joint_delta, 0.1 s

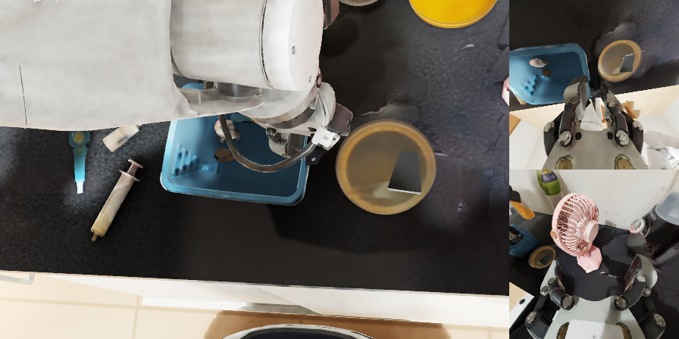R joints -111 -62 147 -118 -17 -43 54, 349 -450 165, 89 36 -28, 37 -93 -4, 120. L joints -41 -105 38 -78 -92 43 -36, 361 -115 98, 4 -7 -100, -16 -99 6, 20. Camera 150 -209 699, 27 24 -93, 7 -97 -23

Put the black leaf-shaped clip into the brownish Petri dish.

L531413526598566466418495
